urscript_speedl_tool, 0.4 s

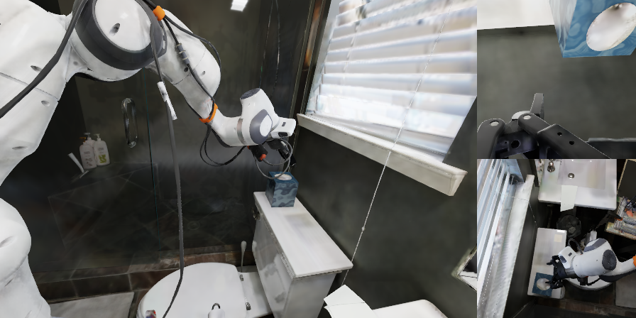R 237 295 742, 58 75 31, -28 -17 94, 87. Camera 558, 3 38 93, 100 -8 0

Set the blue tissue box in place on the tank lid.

speedl(in_tool([0.000, 0.001, -0.002, 0.00, 0.00, 0.00]), a=5)
rq_move(1)
